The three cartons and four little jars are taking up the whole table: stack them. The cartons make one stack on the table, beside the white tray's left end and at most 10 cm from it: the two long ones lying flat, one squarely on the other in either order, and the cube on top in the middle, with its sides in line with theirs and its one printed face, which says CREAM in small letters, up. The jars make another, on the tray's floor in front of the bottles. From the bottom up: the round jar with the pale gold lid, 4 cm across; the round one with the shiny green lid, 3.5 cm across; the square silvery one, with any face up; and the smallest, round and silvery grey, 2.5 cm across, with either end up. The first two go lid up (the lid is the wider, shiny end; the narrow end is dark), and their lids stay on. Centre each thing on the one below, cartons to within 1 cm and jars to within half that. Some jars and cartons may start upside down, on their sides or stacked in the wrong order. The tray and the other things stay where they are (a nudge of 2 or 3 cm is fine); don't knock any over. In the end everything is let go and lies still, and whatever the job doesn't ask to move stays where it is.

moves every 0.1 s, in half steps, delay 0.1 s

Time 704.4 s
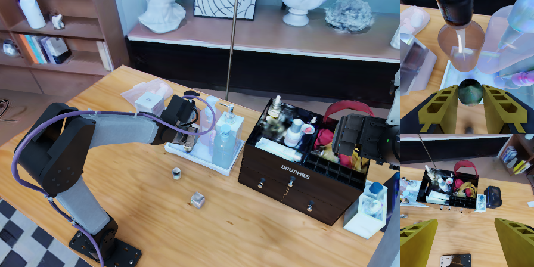C546 R576580321532572562591494460093 L491653397522573565595498470035

L505518502495500504490
L503516501
L503510501
L503504501
hold
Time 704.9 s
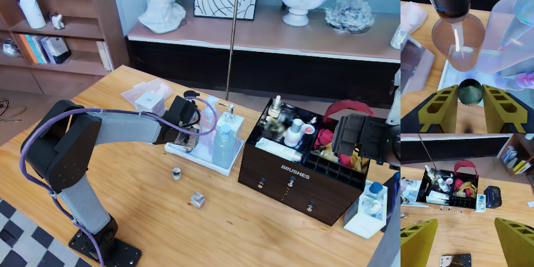C546 R576580321532572562591494460093 L491655397521574564595499470035

hold
hold
hold
hold
hold
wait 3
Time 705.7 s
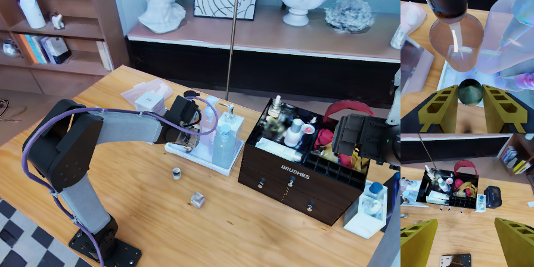C546 R576580321532572562591494460093 L492655398521574564595499470035

hold
L500504500
L500510500498500501490
L500510500
L500510500498500501490
L500504500498500501522
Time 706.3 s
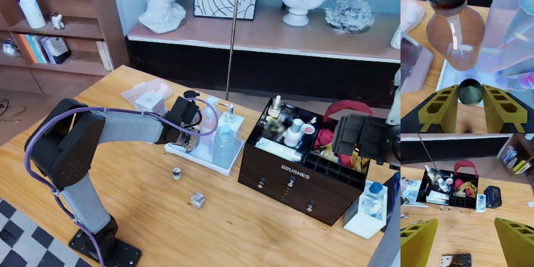C546 R576580321532572562591494460093 L492657397520575563595499470035

L500502500500500500522
L500500500500500500520
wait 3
L496472486507502495500
L492442477513502490500
L491430449514508487500
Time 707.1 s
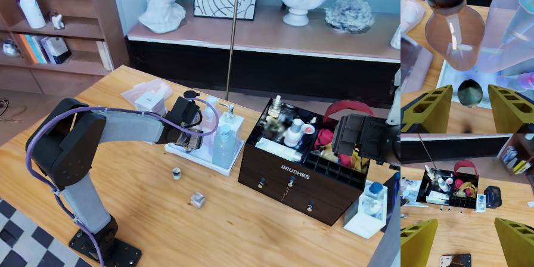C546 R576580321532572562591494460093 L493655397522574564595499469056

L487430423513510486500
L495464387511518480509
L506496361511522476509
L510516344511526474505
L516510348515528468500
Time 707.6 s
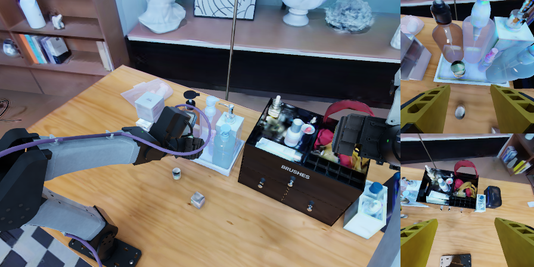C546 R576580321532572562591494460093 L493646377537566566590492458064

L515502357514526466500
L512502360510524467500
L512508384506520469500
L507516410503514471500
L501542461500500489500
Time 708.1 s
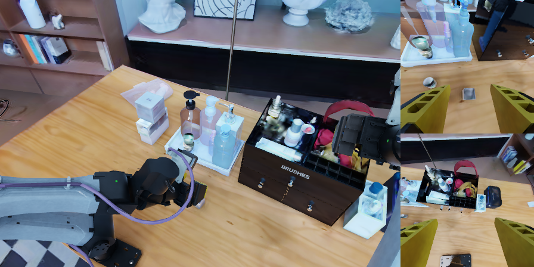C546 R576580321532572562591494460093 L498648343564553555573480435064

L504554494498492505500
L504552516497488514500
L505554517497490519500
L501532508497496512500
L503508501497502503500
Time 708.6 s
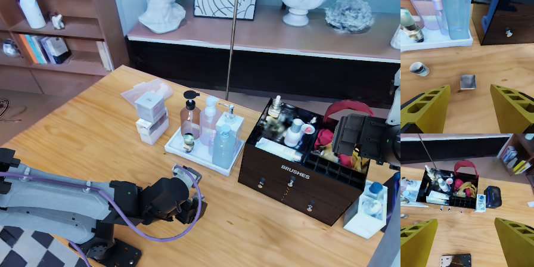C546 R576580321532572562591494460093 L497661341555563555576488437064

L504492500
L504492500
L504494498
L504494498
L504494498
L502494499
L502494499
L502494499
L502494499
L503494501
L503496501
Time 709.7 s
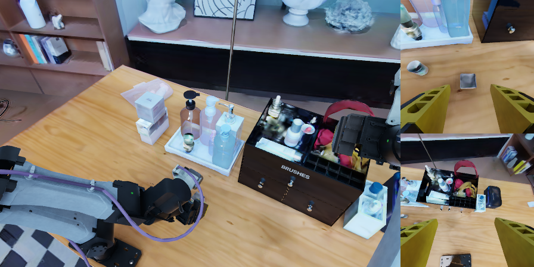C546 R576580321532572562591494460093 L498662341555564554576488436064

L501496502
L501496502
L501496502
L501496502
L501496502
L501496502
L501496502
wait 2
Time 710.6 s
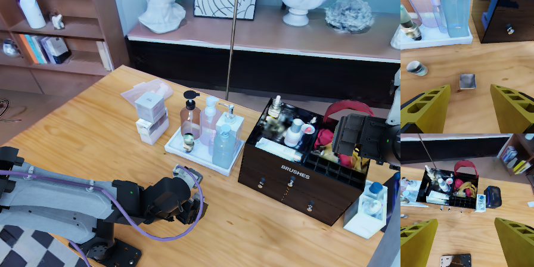C546 R576580321532572562591494460093 L498661341555564553576487436064

hold
hold
L501504502499500503500
L501508502498498505500
L505518507498498512500
L508528509496496517500
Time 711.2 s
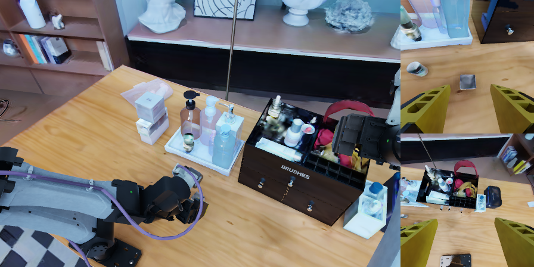C546 R576580321532572562591494460093 L498661341555564553576488436064

L507540512494494522500
L508542514495494524500
L507540512494496522500
L504536509495496519500
L501528506497496514500
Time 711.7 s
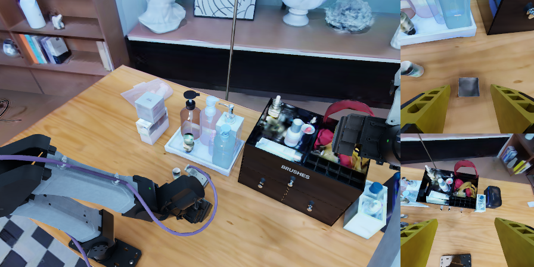C546 R576580321532572562591494460093 L500668344544573552579496438064

L499522503498498510500
L496516502499498507500
L496512502
L496510502
L496510502
L496510502
L496510500
L496510500
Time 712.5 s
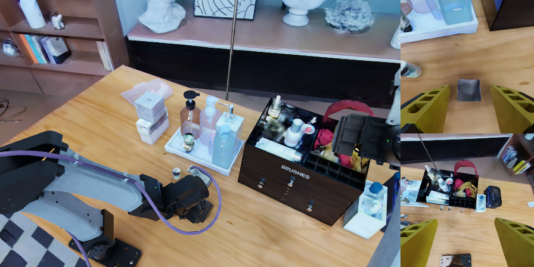C546 R576580321532572562591494460093 L501670344541575552579499439064

L496510500
L496508500499498503494
L496508500500498504494
L496508500
L496508502
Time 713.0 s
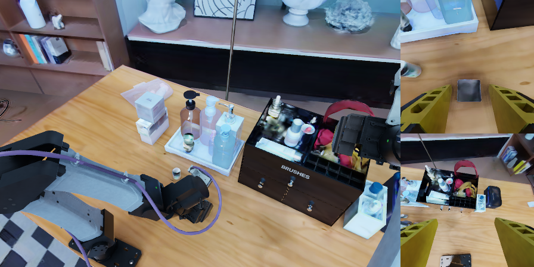C546 R576580321532572562591494460093 L501670344541575552579499439059

L496508500
L496510500
L496508500499498503490
L496508500499498503490
L496508500499498503495
L496508500
L496508500
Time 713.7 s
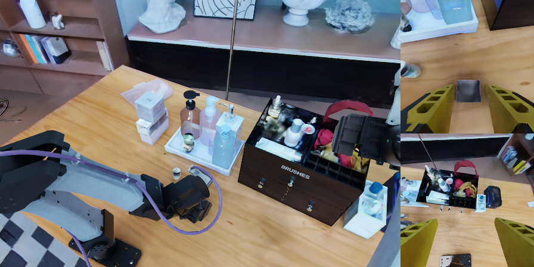C546 R576580321532572562591494460093 L501670344541575552579499439050

L496508500
L496508500499498503460
L496508500499498503460
L496506500499498503469
L496506500499498503468
L496506500499500503468
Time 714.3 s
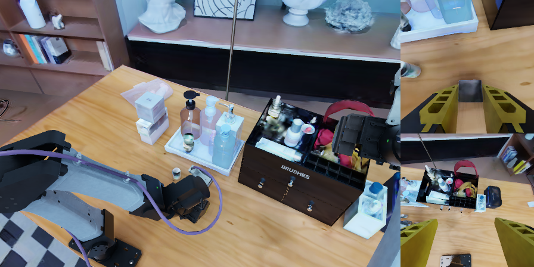C546 R576580321532572562591494460093 L501670344541575552579499439033

L494474502502498495490
L493442505505498485490
L484416533502498488490
L476402560498496496490
L467404590499492503490
L460414600500492504490
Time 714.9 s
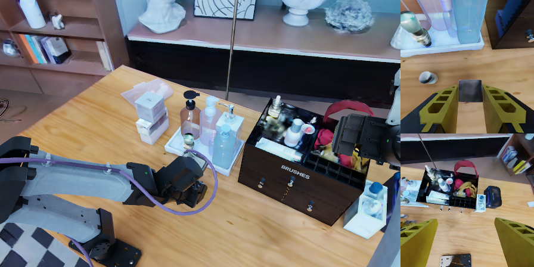C546 R576580321532572562591494460093 L499657353543571556583494445033

L465418602502490504490
L478412603503490503490
L504424592505492502490
L516446584503492503490
L514486570502494504490
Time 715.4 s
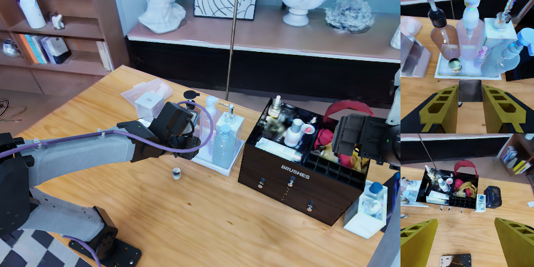C546 R576580321532572562591494460093 L494639378534569564590494458033

L508510564500496500490
L498526551499496503490
L498522546498494501490
L504502535504496498490
L505484528509496496490
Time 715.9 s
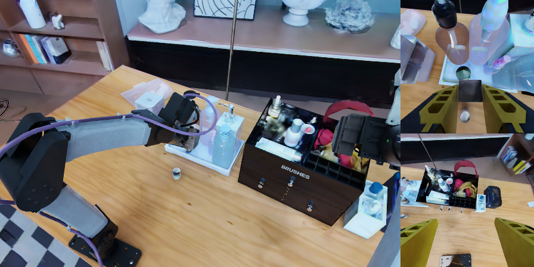C546 R576580321532572562591494460093 L492646388525574562594498465033

L509474520510498493490
L510474518510498493490
L509474516510498493490
L509476516510498493490
L509478516509498496490
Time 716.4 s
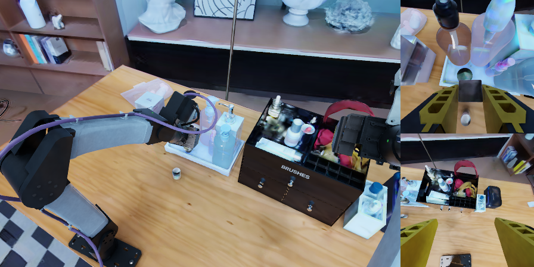C546 R576580321532572562591494460093 L492646389525574562594498465033

L508478514509498496490
L508478514509498496490
L508480514509498496490
L505480513509498496490
L507480512509498496490
L505480513509498496490
L507480512509498496490
L507480512509498496490
L507480512509498496490
L505480513509498496490
L507480512509498496490
L507482512509498496490
L505482511507498497490
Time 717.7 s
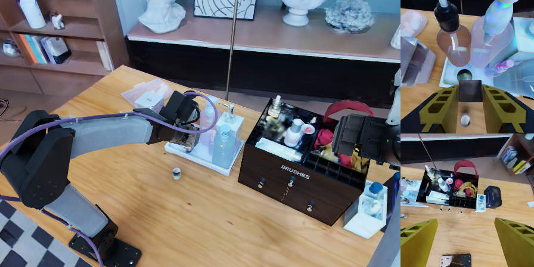C546 R576580321532572562591494460093 L492645390525574563594498466033

L507484510507500497490
L507484510507500497490
L507484510507500497490
L505484511507498497490
L506484508507498497490
L504484509507498497490
L504484509507500497490
L502484514506498498490
L498484520504496498490
L497486529504494498490
L494492533502492499490
L496498526500494500490
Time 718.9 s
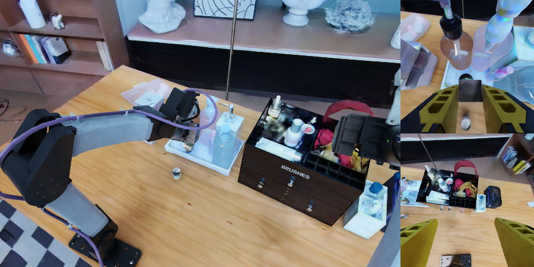C546 R576580321532572562591494460093 L492644393524572564595497467033

L497502519498496501490
L499506513
L498510512497498503490
L499510509
L501508508
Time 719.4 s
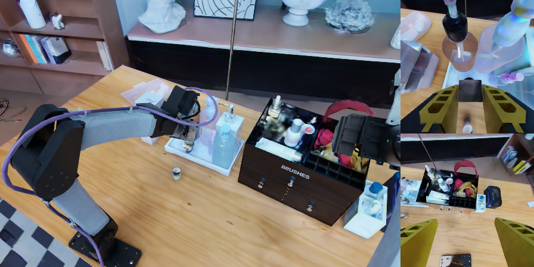C546 R576580321532572562591494460093 L492646396522574564595498470033

L501510506497498503490
L500508504
L500504504
hold
L497498503
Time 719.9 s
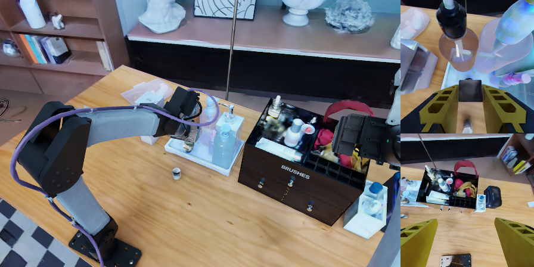C546 R576580321532572562591494460093 L492648396521575563595499470033

L497498503
L497498503
L497498503
L497496503
L496498502
L496500500
L495502498
L496502500
L496502500
L495502498
L496502500
L495504498
L496502500
L495502498
L496502500
L496502500
L496502500
L495502498
L495504498
L495504498
L495504498
L495504498
L497508499
L500512500496500502490
L500514500
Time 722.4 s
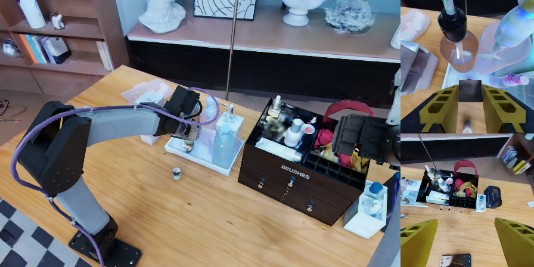C546 R576580321532572562591494460093 L492648397521575563595499470033

L500514500
L502508499498500501521
L502506499498500501521
L502506499498500501519
hold
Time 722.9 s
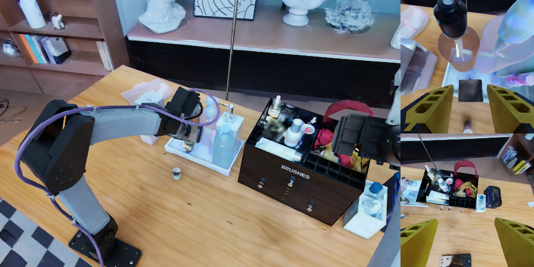C546 R576580321532572562591494460093 L492649397520576562595499470052

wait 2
L496470486507502495500
L494440475514504487500
L483440449506502489500
L470454424494498492500
L462514390475496493507
L459568359460494493507
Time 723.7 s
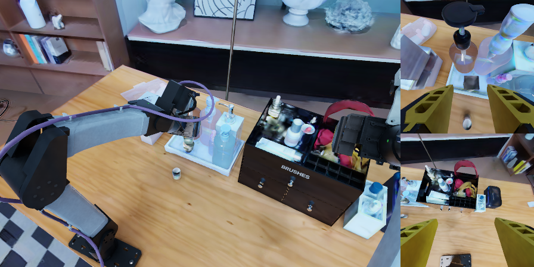C546 R576580321532572562591494460093 L490638393524571566596494472054

L454592341456494493500
L454584341457490490500
L475574391469492489500
L498574438480494489500
L505580470480496500500
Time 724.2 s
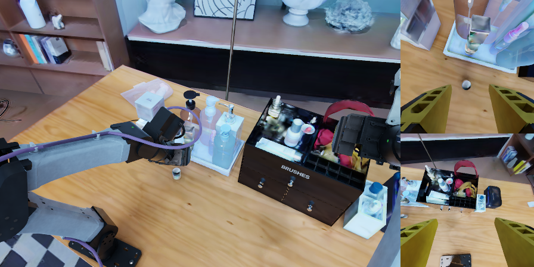C546 R576580321532572562591494460093 L482650371522582553597486480059

L511578485480500504500
L509552490485502506500
L500530489494504507500
L500510489
L500506489
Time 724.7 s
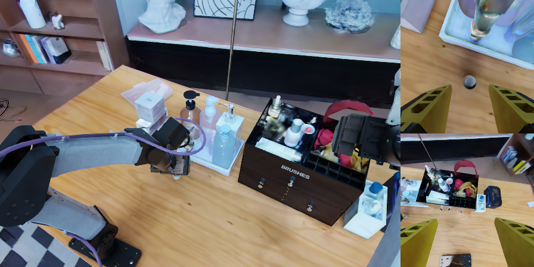C546 R576580321532572562591494460093 L481661369516588546598490485059

L502506488
L502506488
L500506489
L500506489
L500506489
L502506488
L500506489
L501506491
L499506492
L499506492
L499506492
L499506492
L499506492
L499506492
L499502494
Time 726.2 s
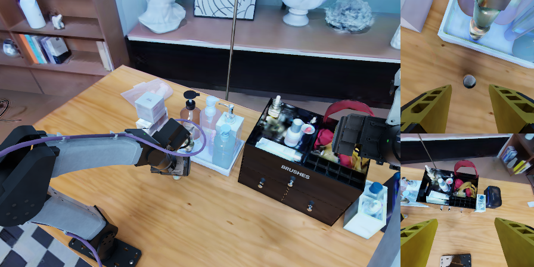C546 R576580321532572562591494460093 L481662368516588545598491484059

hold
L502496499
L500496500
L500496500
L500496500
L500496500
L500496500
L500496500
L501502502498500501500
L502508504497500503500
L502524506491500508500
L505540511487498514500
L505546513485498515500
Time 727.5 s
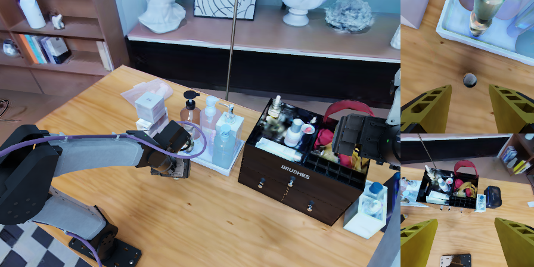C546 R576580321532572562591494460093 L480665368514589543598493484059

L508538518487498514500
L510520519492498508500
L510510518495498504500
L506502515
L505498513
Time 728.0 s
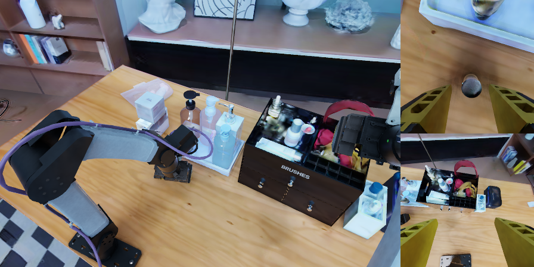C546 R576580321532572562591494460093 L481672368506593536599500484059

L508496514
L507496512
L507498512
L505498511
L505498511
L505498511
L505498511500498500493
L505498513500498500493
L504500509
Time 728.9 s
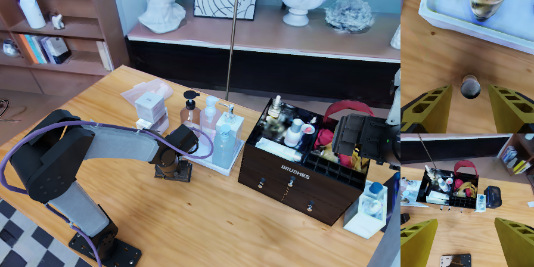C546 R576580321532572562591494460093 L481672368506593536599499484055

L504500509
L504498509
L503498507
L503498507498498501491
L503498507498498501491
L503498507498498501495
L501500506
